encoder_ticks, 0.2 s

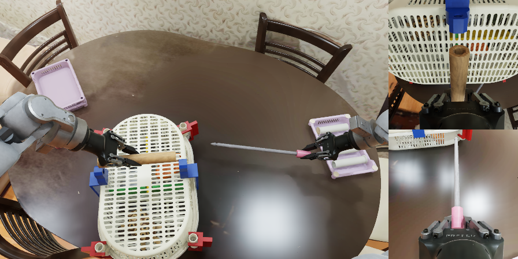R joints 5 10 -78 62 49 20 -59, 406 -524 100, 30 55 -78, 90 -44 4, 24. L joints -18 -44 62 -90 136 -23 -63, 462 10 279, -14 -62 -77, 98 -22 0, 28. Camera 66 -25 1026, 50 -16 -85, -30 -95 0
2105,2161,1161,2754,2601,2274,1372,24,1839,1549,2756,1025,3595,1791,1335,28

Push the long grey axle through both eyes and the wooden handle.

2174,2059,1197,2898,2527,2262,1350,0,1839,1549,2756,1025,3595,1791,1335,0
